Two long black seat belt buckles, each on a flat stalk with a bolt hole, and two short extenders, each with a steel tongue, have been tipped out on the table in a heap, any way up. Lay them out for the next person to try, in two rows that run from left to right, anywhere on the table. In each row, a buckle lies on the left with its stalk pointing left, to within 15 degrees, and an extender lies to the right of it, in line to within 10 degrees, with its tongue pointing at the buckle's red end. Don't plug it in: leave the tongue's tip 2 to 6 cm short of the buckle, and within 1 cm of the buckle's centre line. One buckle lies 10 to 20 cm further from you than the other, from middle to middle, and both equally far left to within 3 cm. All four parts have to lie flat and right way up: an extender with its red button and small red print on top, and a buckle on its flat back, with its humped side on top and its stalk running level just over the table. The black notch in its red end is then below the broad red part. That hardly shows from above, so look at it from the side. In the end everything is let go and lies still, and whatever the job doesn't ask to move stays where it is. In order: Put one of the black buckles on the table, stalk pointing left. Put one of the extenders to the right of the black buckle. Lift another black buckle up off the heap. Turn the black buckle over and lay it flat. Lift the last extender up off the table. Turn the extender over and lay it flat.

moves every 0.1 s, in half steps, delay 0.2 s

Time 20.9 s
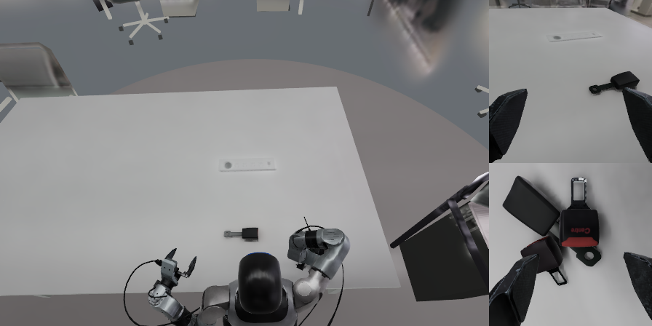C558 R558788319538591513462528412074e569718316 L438760318537524590593494463082e453770254

hold
hold
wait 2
R503510503499502496500
R506520507499502494500
R512534510500502490500
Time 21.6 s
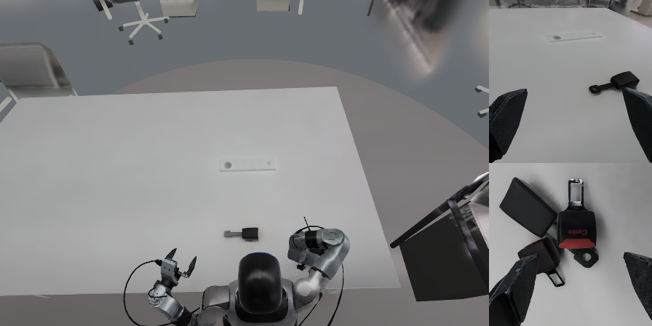C558 R558788319538592512462527412074e569718316 L438760318537524590593494463082e453770254

R517540513499504488500
R515534513500502492500
R515526511
R512518510
R512518508
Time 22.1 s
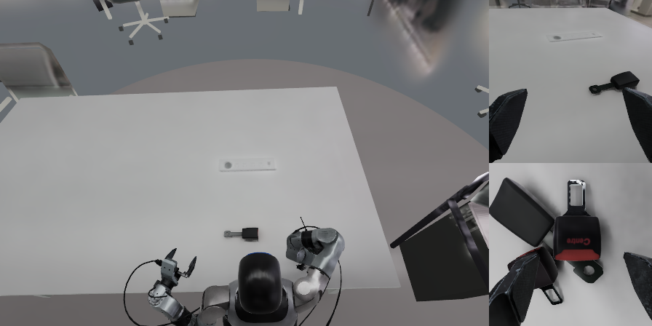C558 R560795320544589509462528412074e567724318 L438760318537524590593494463082e453770254

R510518508
R510518506
R508516506
R508516506
R506514507
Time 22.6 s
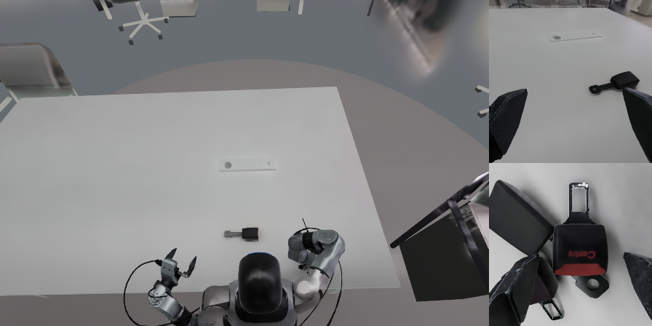C558 R563799320544589509462528412074e568726317 L438760318537524590593494463082e453770254

R504510507
R501506506
R501502504
hold
hold
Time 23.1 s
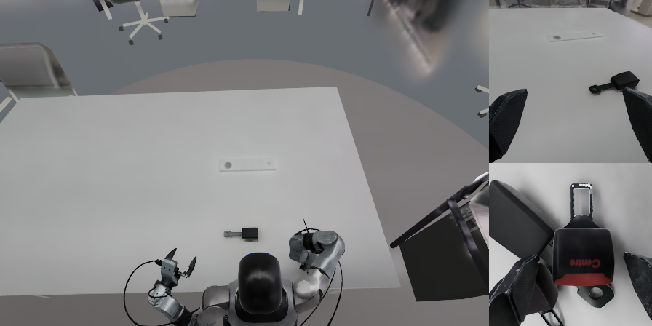C558 R564801321544589510462528412074e568728317 L438760318537524590593494463082e453770254

R498500502500500500460
R498500502500500500460
R500500502500500500467
R500500502502500500478
R500500502502500500478
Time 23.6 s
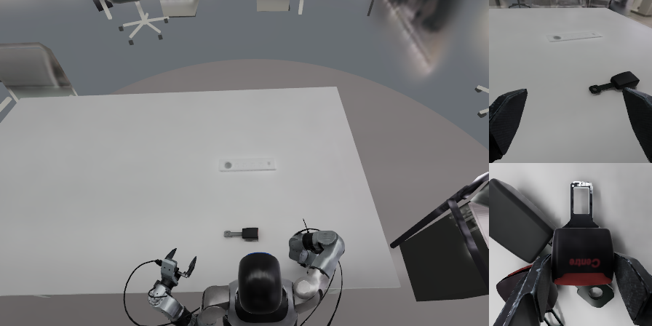C558 R564802321544589509462528412050e568728317 L438760318537524590593494463082e453770254

R500500502502500500478
R496494499
R494488499
R491464496
R490444494
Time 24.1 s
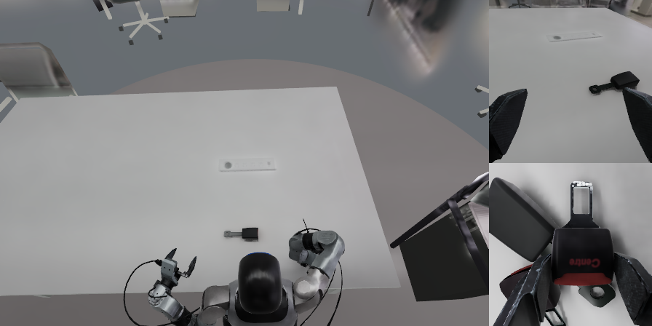C558 R564801322544589511463530412050e568727317 L438760318537524590593494463082e453770254

R492430494499510504490
R490432492500518510490
R485450495506532517490
R480468500509542523490
R475484506514552528490
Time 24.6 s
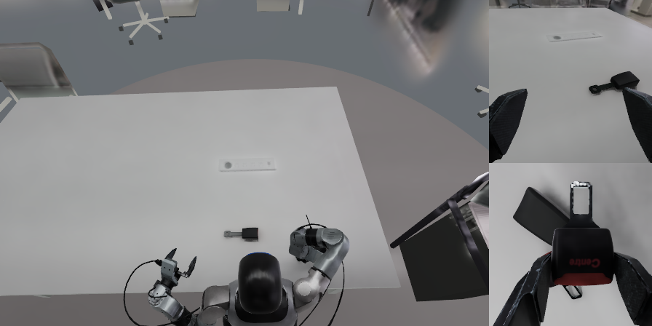C558 R562789323542590512456532416050e570718315 L438760318537524590593494463082e453770254

R472488510517556529490
R472492512517556529490
R472494512515558529490e527506473
R472494510513560530490e527508473
R470494511511560532490
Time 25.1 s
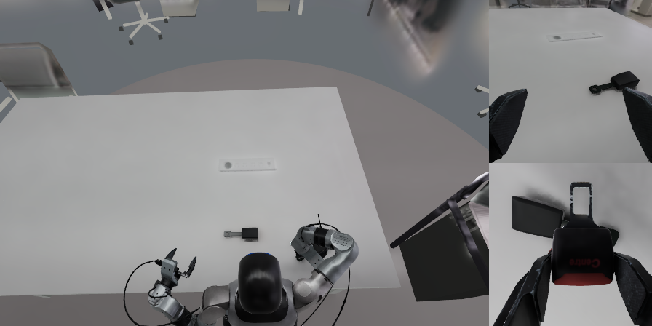C558 R558785324529595508423528443050e575715310 L438760318537524590593494463082e453770254

R468492513511560530490
R469496509509560531490
R468496505507560531490
R470496505505560530490
R468498503503560530490
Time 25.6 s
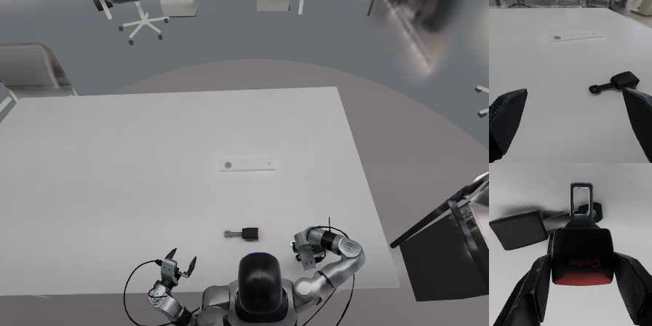C558 R553785326513599507402514484050e579716305 L438760318537524590593494463082e453770254

R470500503501562531490
R471500500498562529490
R469500501496562530490
R471502498494562530490
R473502498494562528490e513516483
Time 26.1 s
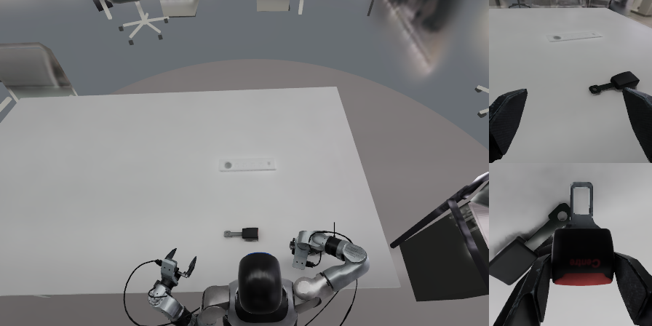C558 R549786326498600505403497525050e582716301 L438760318537524590593494463082e453770254

R472502496492562528490e511518483
R471502498490560529490
R470498503490560527490
R472504496486560528490
R473506490483560526490
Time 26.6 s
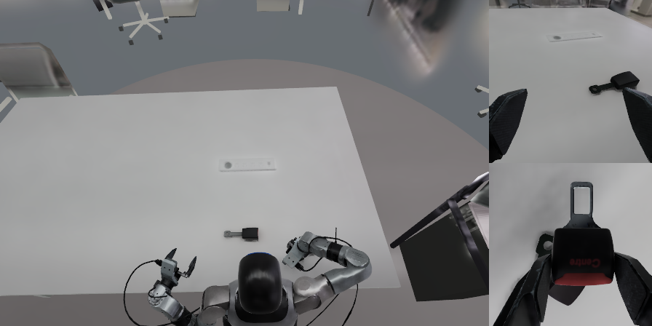C558 R543789324480598504430483569050e584720298 L438760318537524590593494463082e453770254

R475508487481558527490
R475510487479558525490
R474512485477558526490
R474514485479552525490
R474516483479548523490
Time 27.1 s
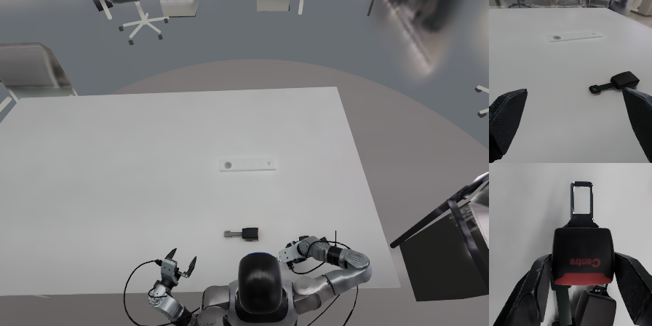C558 R538792321464593503469486594050e585722297 L438760318537524590593494463082e453770254

R479520490485534518490
R485524497490524512490
R490526502495512507490e500532498
R492528502497506507490e500532498
R494522508
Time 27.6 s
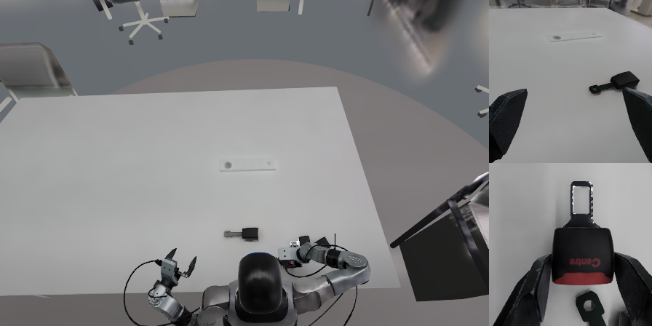C558 R535797318455589502498496600050e585726297 L438760318537524590593494463082e453770254

R497516513507500503490
R495510507
R497508503
R495502503
R494498501
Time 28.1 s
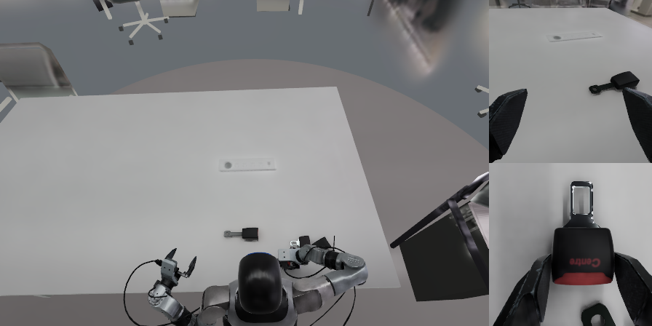C558 R535803318454589503500497600050e584731297 L438760318537524590593494463082e453770254

R494496501
R494496501
R496496501
R496496501
R496496501
hold
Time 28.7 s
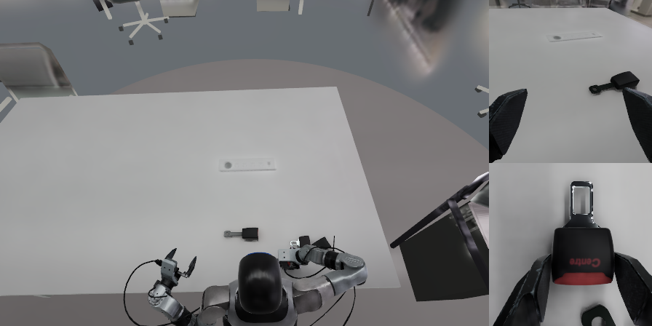C558 R535803318453588503500497600050e584732297 L438760318537524590593494463082e453770254

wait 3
R500506500
R500512500
R500512502500500498521
R500506500500500498521
R500504498500500498516
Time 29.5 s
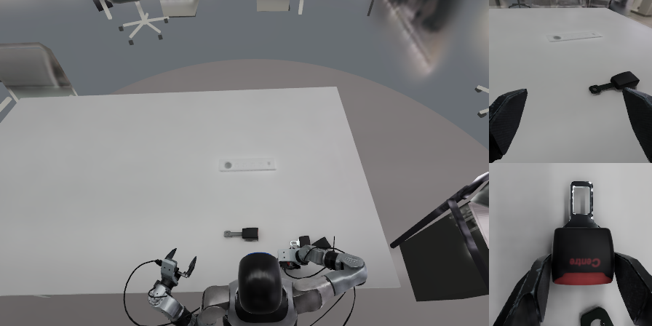C558 R534803318453588503500496600052e584732297 L438760318537524590593494463082e453770254

R502504498
R502504498
hold
hold
R502490500
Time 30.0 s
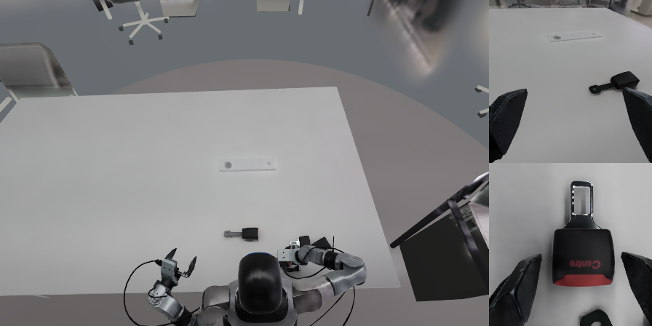C558 R534804318453588504500496600069e584732297 L438760318537524590593494463082e453770254

R502480500
R509450502
R513428505500498498500
R537426518502492489506
R551438525502486483506
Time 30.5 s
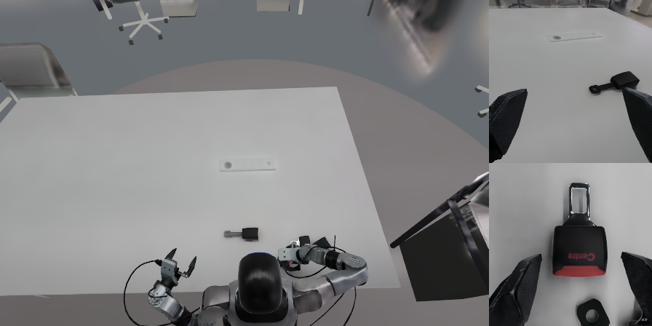C558 R536799319454589504499495600069e585729296 L438760318537524590593494463082e453770254

R588466544505480468500
R609486557509472459500
R630498561509468451500
R640502557509466447500
R633504546507466447500
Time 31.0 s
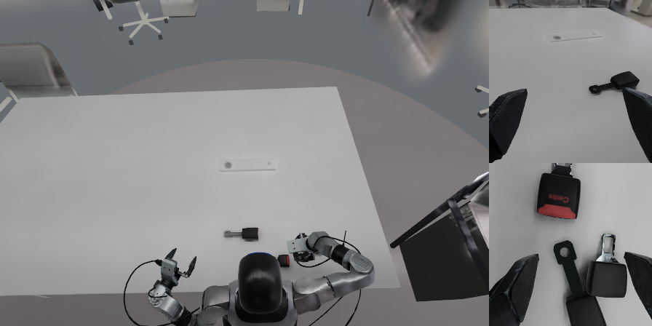C558 R551789326472596501483493598075e586720294 L438760318537524590593494463082e453770254

R628504539504466452500e499516506
R598500525502476463500e500516502
R568496520503484475500
R533490521505492487500
R517494511503496495500
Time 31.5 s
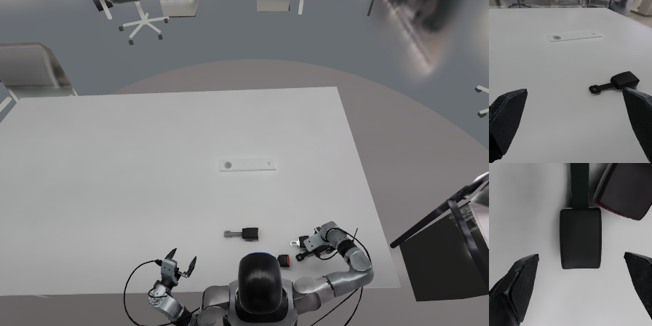C558 R575791333503600500460502592075e585722295 L438760318537524590593494463082e453770254

R506494509
R506494507
R508494508
R506494507
R505496505
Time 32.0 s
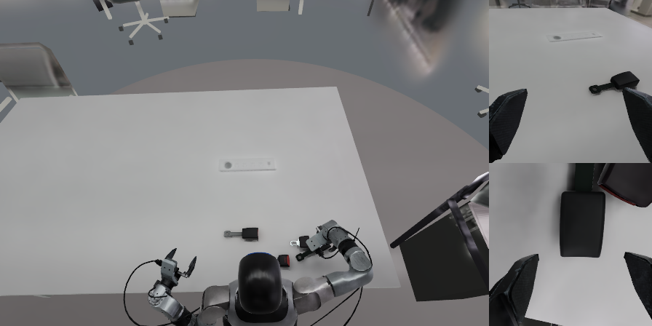C558 R578791334508600501455503589075e585722295 L438760318537524590593494463082e453770254

R503496503
R502498502
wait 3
R502512502500502498500
R505522503502502498500
R507544505501500496500
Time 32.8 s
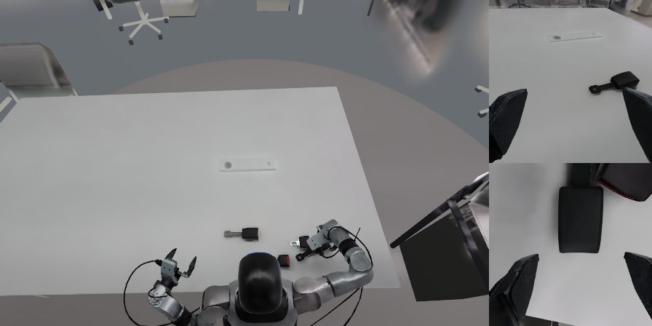C558 R579790335508600502456502590075e585723295 L438760318537524590593494463082e453770254

R509560502501500496500
R511562502
R510556500
R510540498
R505530497
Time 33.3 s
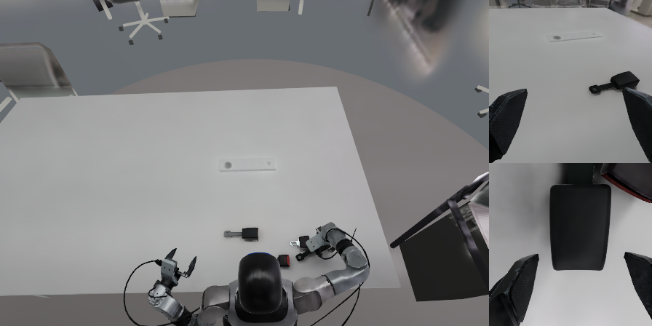C558 R580800336510599504457501590075e584727298 L438760318537524590593494463082e453770254

R503516495
R499510496
R497508495
R499508494
R497506495
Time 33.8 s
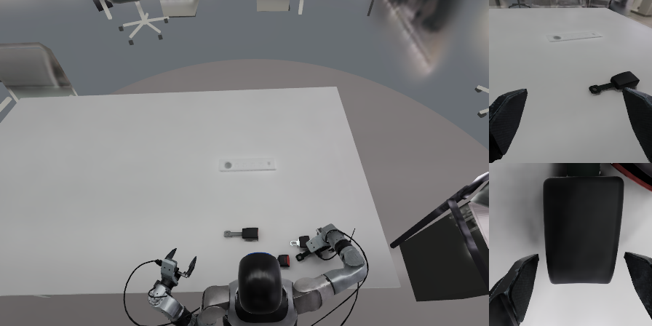C558 R581804337511599504457501590075e584730299 L438760318537524590593494463082e453770254

R496506493
R497504495
R497504497
hold
hold
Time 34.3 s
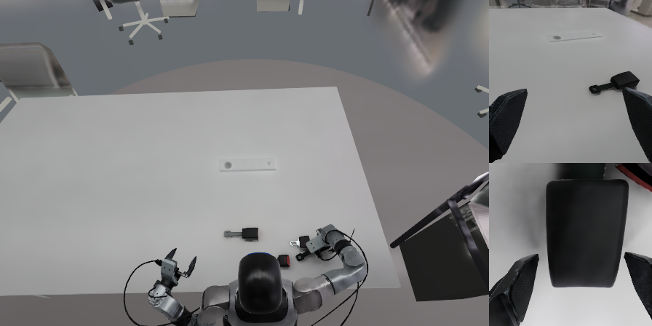C558 R581805336511599504457501590075e584730299 L438760318537524590593494463082e453770254

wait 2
R500500500500500500460
R500500500500500500460
R500500500500500500466
R500500500500500500478
R500500500500500500478
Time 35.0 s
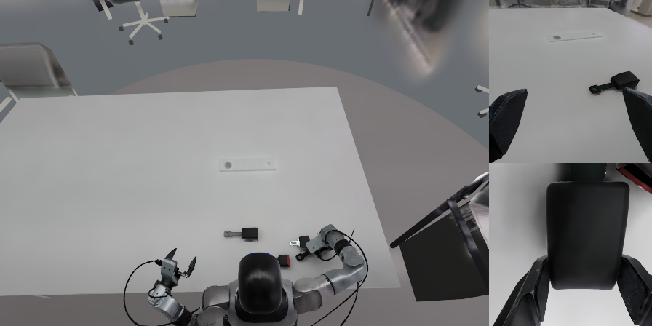C558 R581805336511599503457501590051e584731299 L438760318537524590593494463082e453770254

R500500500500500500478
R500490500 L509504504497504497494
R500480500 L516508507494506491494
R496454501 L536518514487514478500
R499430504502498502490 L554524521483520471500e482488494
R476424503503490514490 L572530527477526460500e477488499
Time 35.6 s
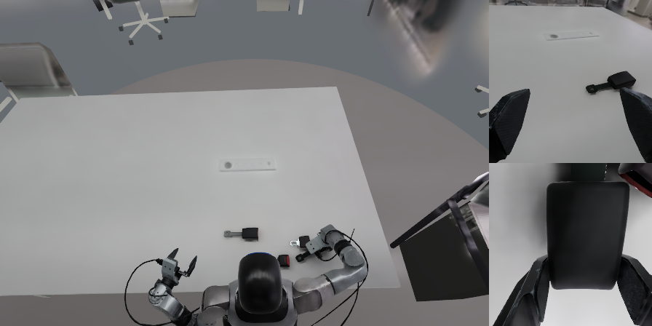C558 R581803335511599502456503590051e584729298 L439762318540525588592490461077e453770254

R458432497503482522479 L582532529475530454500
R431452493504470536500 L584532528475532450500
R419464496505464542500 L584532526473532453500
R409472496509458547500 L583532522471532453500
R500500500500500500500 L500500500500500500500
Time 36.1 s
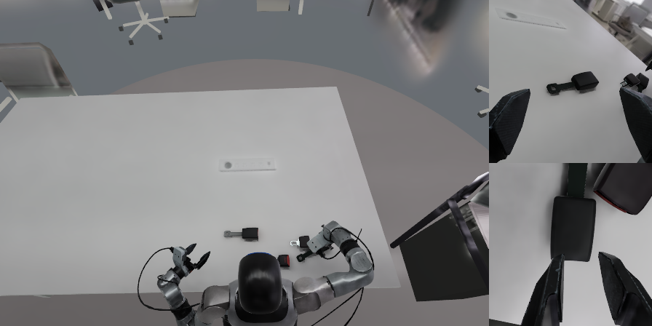C558 R575790335498600505446495584028e586722294 L454768324563523574575458449077e449769257

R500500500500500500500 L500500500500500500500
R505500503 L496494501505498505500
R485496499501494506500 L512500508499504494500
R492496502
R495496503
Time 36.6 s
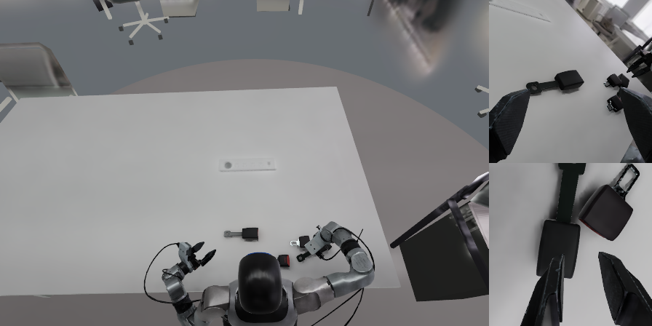C558 R570790334489599505439489578028e586722294 L459770326569521569568449447077e449770260

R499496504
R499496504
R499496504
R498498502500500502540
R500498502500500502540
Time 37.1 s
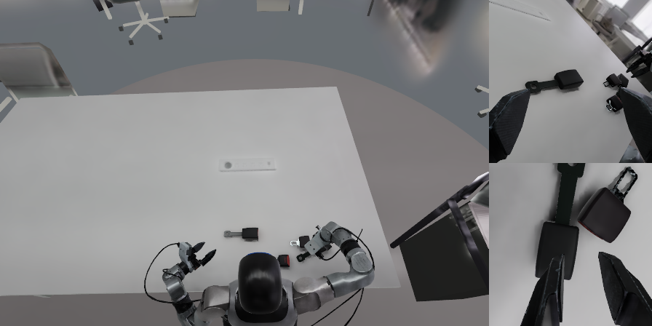C558 R569790334488599505438489578028e586722294 L459770326569521569567448448077e449770260

R498498502500500502535
R498500500500500502516
R498500500500500502506
hold
hold
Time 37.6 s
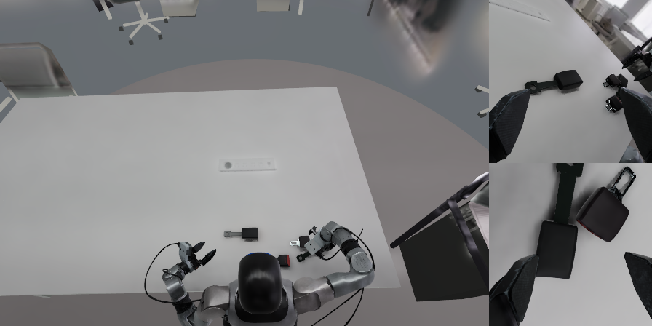C558 R569789334488599506438488578075e586722294 L459770326570520569567448448077e449770260

hold
R510506500497506497500
R521512501497510495500
R542528503492522490500
R558540503489530486500
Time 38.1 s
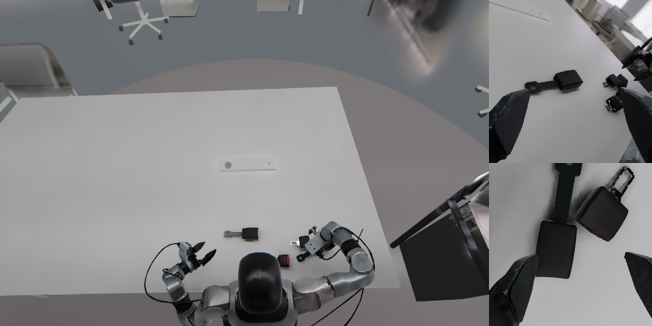C558 R569789335488599506439488578076e586722294 L459770326570520569567448448077e449770260

R556548502491530486500
R548548502493524487500
R529548500496512491500
R516548500497504495500
R512540497
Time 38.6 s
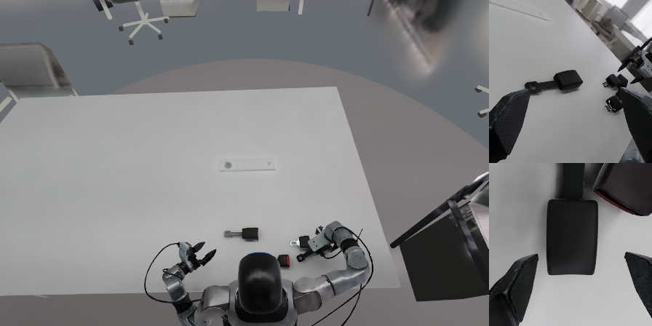C558 R578798336495600502453496588076e584727297 L459770326570520569567448448077e449770260

R511530495
R511516495
R507508494
R505504495
R505504495
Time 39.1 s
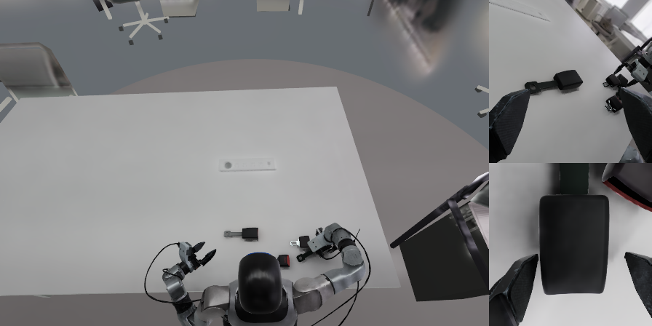C558 R579804336496600501455497589076e583731299 L459770326570520569567448448077e449770260

R507504494
R505504495
R503502495
R502502498
hold
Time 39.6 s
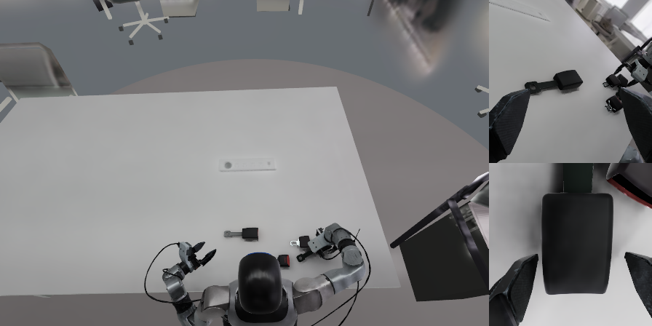C558 R579804336497600501455498589076e583731299 L459770326570520569567448448077e449770260

hold
hold
R502500500500500500460
R500500500500500500460
R500500500500500500465
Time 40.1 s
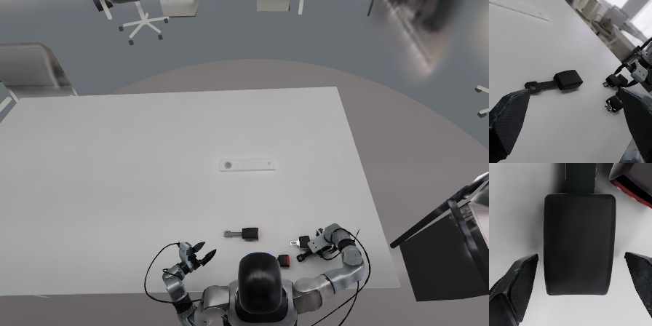C558 R579805336498600501454498589069e583731299 L459770326570520569567448448077e449770260

R500500500500500500478
R500500500500500500478
R500500500500500500478
R500490500 L511502502497504497500
R500480500 L519506502494508491500
R496452501502500502490 L544516503485516481500
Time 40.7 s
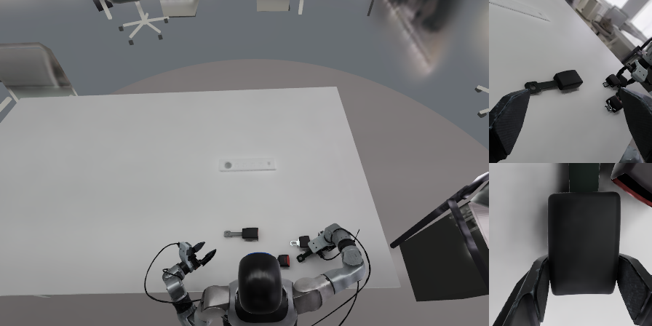C558 R580805336498600500454499589051e583731299 L460770326570520569567447447077e449770260

R493430504503498503490 L560524503479524472500
R471424500505488515490 L580526502473530463500
R452434494504478526490 L590528500470534456500
R431456487506466536490 L594524497469536454500
R415470488510458543490 L596522497469536454500e512510534
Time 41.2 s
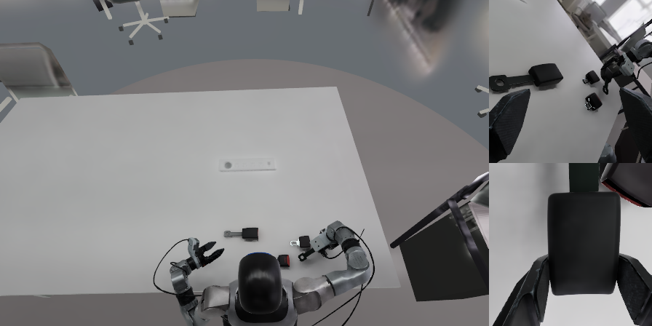C558 R578794335495600501451497587051e585725296 L471773328582514555548431446077e450771265

R411476489515454548490 L597516493471536453500e514510534
R411478487517454549490 L598510490471536451500
R413478489521454547490 L590504492475534454500
R412478491523454548490 L584500489478532458500
R410474493527456547490 L563498490483524469500
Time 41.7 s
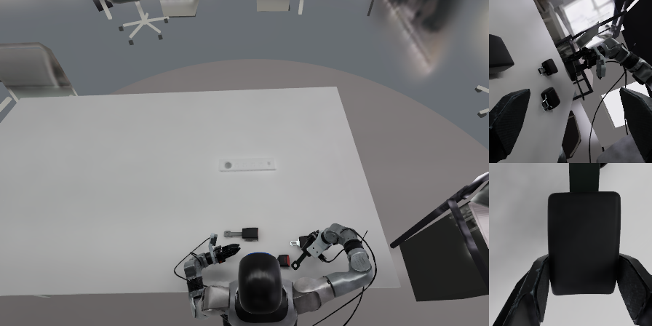C558 R562789331464593502431472567051e586725295 L491777327595493532507410457077e453774273

R413474495529458547490e498536502 L545498492489518478500
R414470499533462546490e498540500 L523496495495510489500e496498509
R411466504536462549490 L512496497501506494500e491496504
R417460514543466546490 L508492498503502495500
R414462509542466548490 L506494501
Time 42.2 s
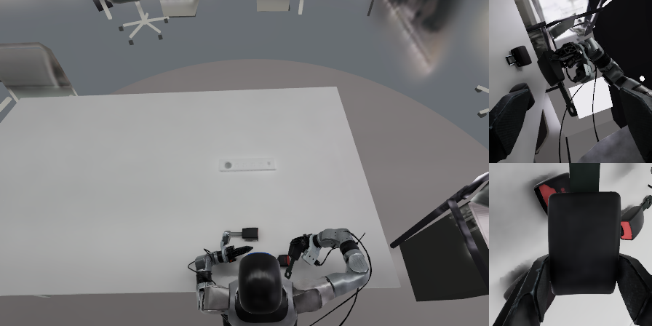C558 R544787329434575502431438537051e585732296 L501778326596479520486406468077e457775278

R416462509543470546490 L504494499
R414458511545472547490 L506494499
R417458514549476546490 L504494499
R416456517550480548490 L504496499
R424458519549484544490
